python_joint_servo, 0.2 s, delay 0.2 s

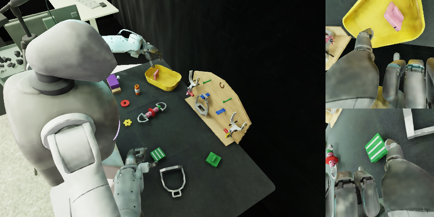R joints 4 -83 27 129 116 6 -14, 242 -177 66, 94 7 -34, 7 -100 0, 78, tips -60 -52 201, -59 -145 201, -27 -79 96, -7 -82 91, 12 -87 82. L joints 67 -59 23 76 -87 17 -27, 574 371 134, 10 -17 -98, 82 57 -1, 72, tips -60 54 197, -60 140 198, -26 79 97, -7 82 92, 11 86 82. Camera 86 -554 926, 32 54 -78, 86 -51 0
right.servo_j([0.065, -1.445, 0.470, 2.246, 2.030, 0.110, -0.250])
right.gripper.move(0.078)
right.move_thumb(-0.060, -0.052, 0.201)
right.move_index(-0.059, -0.145, 0.201)
right.move_middle(-0.027, -0.079, 0.096)
right.move_ring(-0.007, -0.082, 0.091)
right.move_little(0.012, -0.087, 0.082)
left.servo_j([1.161, -1.022, 0.408, 1.321, -1.516, 0.298, -0.472])
left.gripper.move(0.072)
left.move_thumb(-0.060, 0.054, 0.197)
left.move_index(-0.060, 0.140, 0.198)
left.move_middle(-0.026, 0.079, 0.097)
left.move_ring(-0.007, 0.082, 0.092)
left.move_little(0.011, 0.086, 0.082)

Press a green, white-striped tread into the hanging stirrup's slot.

right.servo_j([0.069, -1.409, 0.468, 2.207, 2.017, 0.099, -0.253])
right.gripper.move(0.080)
right.move_thumb(-0.060, -0.053, 0.201)
left.gripper.move(0.075)
